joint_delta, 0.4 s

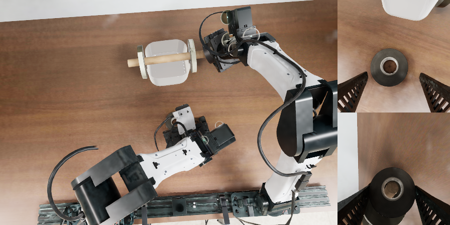R joints 9 117 86 -28 -13 73, 498 -139 95, 47 29 -83, -74 -39 -55, 76. L joints -63 111 63 -33 -40 -78, 259 -18 38, 63 18 -76, 30 -95 2, 92. Camera 60 30 791, 31 -1 -95, -7 -100 -1

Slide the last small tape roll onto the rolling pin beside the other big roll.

R504518509500498500459 L539517485540512554501
